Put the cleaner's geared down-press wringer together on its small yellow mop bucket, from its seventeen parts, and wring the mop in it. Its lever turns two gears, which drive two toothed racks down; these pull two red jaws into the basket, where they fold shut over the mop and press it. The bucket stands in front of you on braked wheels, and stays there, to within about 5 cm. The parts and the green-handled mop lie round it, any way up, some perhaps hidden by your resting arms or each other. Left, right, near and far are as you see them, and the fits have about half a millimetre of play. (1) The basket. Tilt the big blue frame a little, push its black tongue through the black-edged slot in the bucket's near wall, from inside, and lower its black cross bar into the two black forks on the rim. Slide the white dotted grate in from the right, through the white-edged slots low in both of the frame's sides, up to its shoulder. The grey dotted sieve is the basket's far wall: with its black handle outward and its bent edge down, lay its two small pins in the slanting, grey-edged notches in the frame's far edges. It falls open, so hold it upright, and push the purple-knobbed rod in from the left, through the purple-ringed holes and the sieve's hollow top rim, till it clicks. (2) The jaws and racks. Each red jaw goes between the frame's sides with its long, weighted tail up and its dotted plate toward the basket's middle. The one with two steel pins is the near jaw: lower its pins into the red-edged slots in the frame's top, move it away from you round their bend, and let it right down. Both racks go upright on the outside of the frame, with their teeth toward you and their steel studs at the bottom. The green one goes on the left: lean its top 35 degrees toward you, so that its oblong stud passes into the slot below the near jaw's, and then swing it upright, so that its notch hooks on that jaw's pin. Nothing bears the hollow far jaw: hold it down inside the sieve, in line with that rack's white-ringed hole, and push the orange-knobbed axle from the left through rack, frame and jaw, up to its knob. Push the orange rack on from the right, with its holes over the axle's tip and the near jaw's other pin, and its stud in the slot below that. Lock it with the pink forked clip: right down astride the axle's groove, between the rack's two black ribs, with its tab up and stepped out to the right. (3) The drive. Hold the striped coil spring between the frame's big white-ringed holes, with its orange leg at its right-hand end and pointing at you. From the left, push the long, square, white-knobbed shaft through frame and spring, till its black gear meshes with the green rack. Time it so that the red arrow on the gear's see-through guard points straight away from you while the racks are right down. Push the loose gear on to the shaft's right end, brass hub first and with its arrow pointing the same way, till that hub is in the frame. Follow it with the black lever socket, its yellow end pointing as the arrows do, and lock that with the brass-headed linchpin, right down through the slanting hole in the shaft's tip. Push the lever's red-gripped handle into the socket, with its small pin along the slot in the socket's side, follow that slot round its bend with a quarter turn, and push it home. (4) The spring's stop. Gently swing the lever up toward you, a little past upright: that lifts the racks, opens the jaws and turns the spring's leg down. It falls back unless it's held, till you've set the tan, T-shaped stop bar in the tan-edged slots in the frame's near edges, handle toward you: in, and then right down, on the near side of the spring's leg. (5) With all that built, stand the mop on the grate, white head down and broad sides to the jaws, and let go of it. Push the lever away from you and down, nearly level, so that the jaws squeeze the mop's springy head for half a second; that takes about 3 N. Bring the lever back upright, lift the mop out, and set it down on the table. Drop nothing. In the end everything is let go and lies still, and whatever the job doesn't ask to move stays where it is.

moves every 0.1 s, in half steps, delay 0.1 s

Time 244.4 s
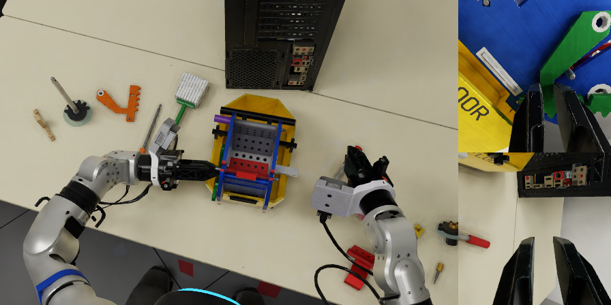C570 R549688319482548586505414550016e564673234 L496700314599492493489419443011e430688280

L503502503
L503502503
hold
hold
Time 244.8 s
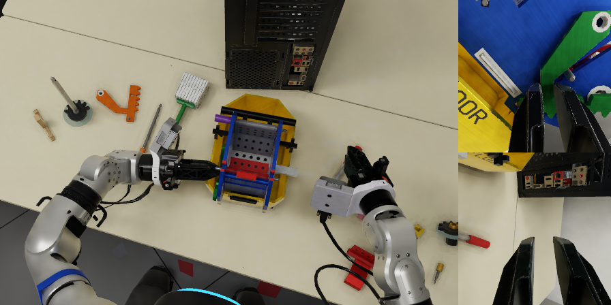C570 R549688319482548586505414550016e564673234 L496699314599491492488418443011e430688281

hold
hold
hold
hold
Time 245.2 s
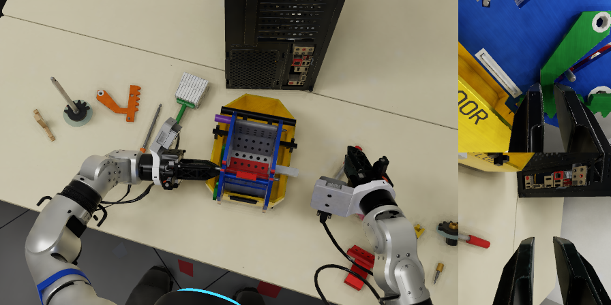C570 R549688319482548586505414550016e564673234 L496699314599491492488418444011e430688281

L500510500
L500518500
L500518500
L501516504489500505491
L502510506477500507491
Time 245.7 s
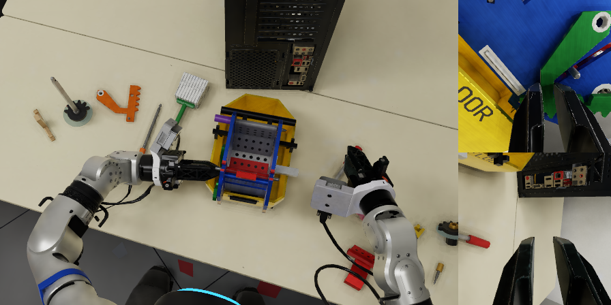C570 R549688319482548586505414550016e564673234 L496701314599490492488418445011e431688281

L502508508467500507491
L503506510462498507490
L503506510460498507490
L503506510460498507491
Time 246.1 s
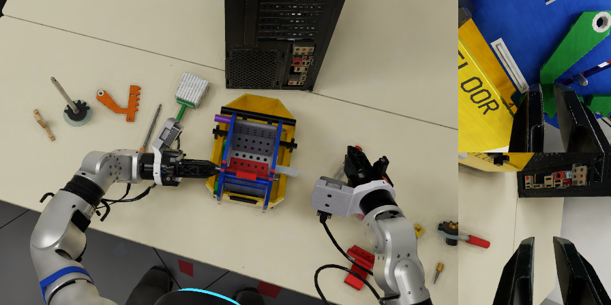C570 R549688319482548586505414550016e564673234 L496701315600493493491408461011e432687283

L503506510461498509491
L503506510460498507490
L503508510464498506491e524508510
L503506510468500505490e525510507
